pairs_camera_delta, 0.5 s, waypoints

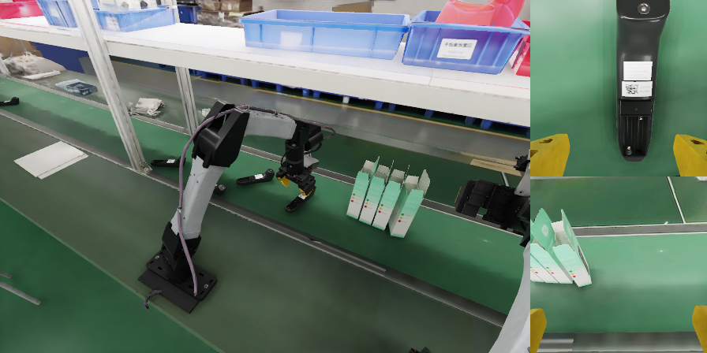R 432 57 469, 39 -2 92, 88 31 -37, 94. L 105 38 886, 10 72 68, 74 41 -54, 66. Camera 636, 0 -80 -61

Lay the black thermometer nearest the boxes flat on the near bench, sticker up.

L: position x=+12 y=-6 z=-2 rotation rx=-0.3 ry=+0.9 rz=-1.2 grip=-1
